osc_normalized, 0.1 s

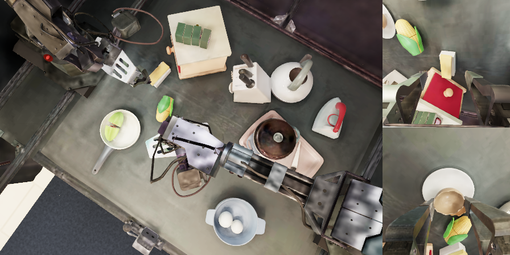R -58 63 69, 1 -1 -100, -76 65 -1, 40. L 42 264 91, 35 -32 -88, 18 94 -27, 62. Camera -101 1 726, 14 9 -99, 53 -84 0

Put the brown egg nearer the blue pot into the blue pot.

[0.002, -0.002, -0.005, 0.000, 0.000, 0.000, 0.04, 0.000, 0.000, 0.000, 0.000, 0.000, 0.000, -0.99]
